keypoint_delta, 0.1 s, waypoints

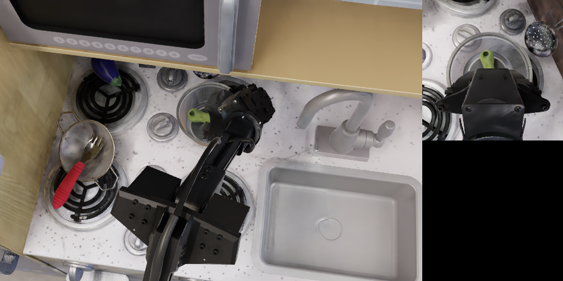R 7 759 346, -34 88 32, 51 -11 85, 45. Camera 821, 0 93 37, 100 0 0

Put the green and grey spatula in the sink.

R497503505519495531473507455
